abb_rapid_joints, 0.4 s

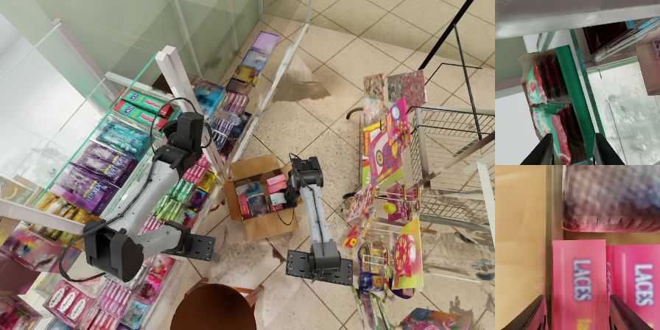R joints 13 190 104 -9 -24 -103, 307 -90 180, -18 38 -91, 91 42 0, 41. L joints -13 68 52 -26 -50 60, 328 289 811, 64 64 -43, -35 -25 -90, 27. Camera -72 -74 1496, 40 13 -91, 16 -98 -7
T_ROB_R: MoveAbsJ [13.1,190.2,103.5,-9.0,-24.3,-103.3], vmax, fine, tool0;
T_ROB_R: g_MoveTo 41.4;
T_ROB_L: MoveAbsJ [-12.6,67.7,52.2,-26.2,-50.2,60.1], vmax, fine, tool0;
T_ROB_L: g_MoveTo 27.5;

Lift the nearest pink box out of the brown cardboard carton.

T_ROB_R: g_MoveTo 40.9;
T_ROB_L: MoveAbsJ [-16.0,66.6,54.0,-27.2,-53.0,57.6], vmax, fine, tool0;
T_ROB_L: g_MoveTo 27.9;
